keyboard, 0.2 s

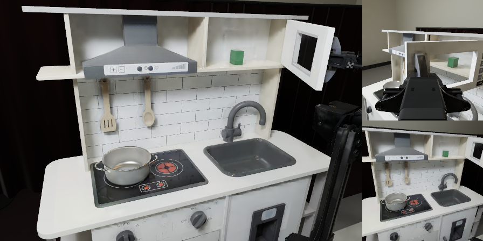R 310 72 539, -88 -5 47, 47 -6 88, 17. Camera 385, 1 37 93, 100 -3 0

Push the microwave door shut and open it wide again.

> d2 s2 q2 z22
